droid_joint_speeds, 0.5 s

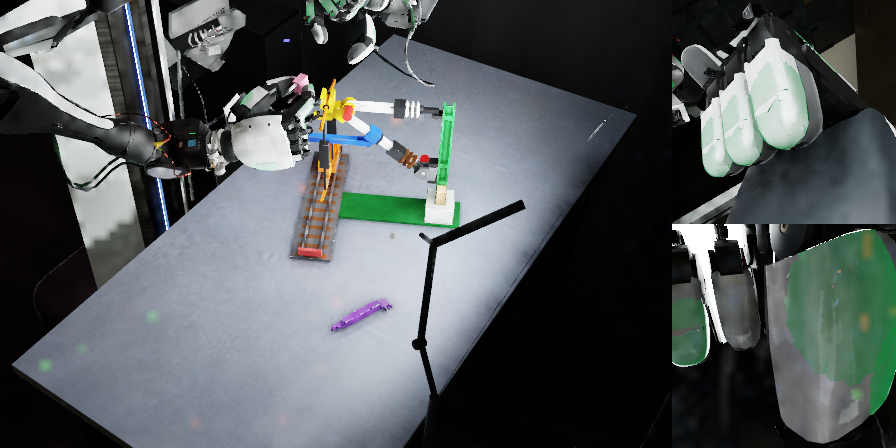R joints -40 -50 38 27 67 -1, 375 -43 337, 1 77 63, -100 1 0, 13, tips 34 91 71, 35 53 75, 22 75 8, 38 73 -4, 53 71 -16. L joints 5 -59 76 65 -91 52, 401 25 385, 20 -84 -50, -62 -50 60, 45, tips 25 -108 80, 26 -38 83, 19 -74 16, 36 -73 4, 52 -73 -7. Camera 999 -866 1044, -40 59 -70, 83 56 0

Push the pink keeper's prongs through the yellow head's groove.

[0.05, -0.24, -0.07, 0.22, 0.27, 0.03, 0.99, 0.000, 0.000, 0.000, 0.000, 0.000, 0.000, 0.000, 0.000, 0.000, 0.000, 0.000, 0.000, 0.000, 0.000, 0.000, 0.17, 0.14, -0.22, -0.50, 0.16, -0.32, 0.46, 0.000, 0.000, 0.000, 0.000, 0.000, 0.000, 0.000, 0.000, 0.000, 0.000, 0.000, 0.000, 0.000, 0.000, 0.000]
